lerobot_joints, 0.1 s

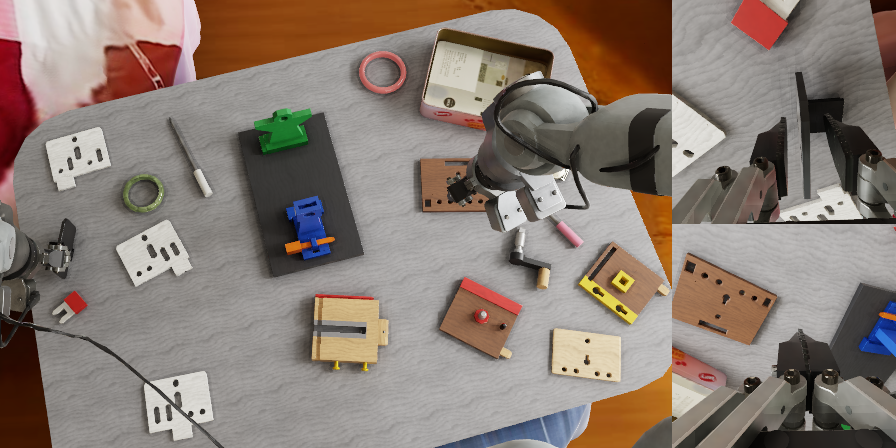R joints -108 -51 53 110 -33 32 -18, 453 -201 201, 19 18 -96, -28 95 13, 0. L joints 129 54 -42 -77 59 -24 -11, 555 387 81, 25 -8 -97, 34 94 1, 24. Camera 106 63 1254, 31 -9 -95, -26 -97 0
{"right_j1.pos": -108.5, "right_j2.pos": -50.9, "right_j3.pos": 52.8, "right_j4.pos": 109.5, "right_j5.pos": -32.6, "right_j6.pos": 31.7, "right_j7.pos": -17.7, "right_grip.pos": 0, "left_j1.pos": 129.3, "left_j2.pos": 54.3, "left_j3.pos": -41.9, "left_j4.pos": -76.7, "left_j5.pos": 58.8, "left_j6.pos": -24.2, "left_j7.pos": -11.4, "left_grip.pos": 24}

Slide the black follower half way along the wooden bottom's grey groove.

{"right_j1.pos": -108.5, "right_j2.pos": -50.9, "right_j3.pos": 52.8, "right_j4.pos": 109.5, "right_j5.pos": -32.6, "right_j6.pos": 31.7, "right_j7.pos": -17.7, "right_grip.pos": 0, "left_j1.pos": 129.8, "left_j2.pos": 54.5, "left_j3.pos": -42.1, "left_j4.pos": -76.4, "left_j5.pos": 58.7, "left_j6.pos": -24.2, "left_j7.pos": -11.4, "left_grip.pos": 24}
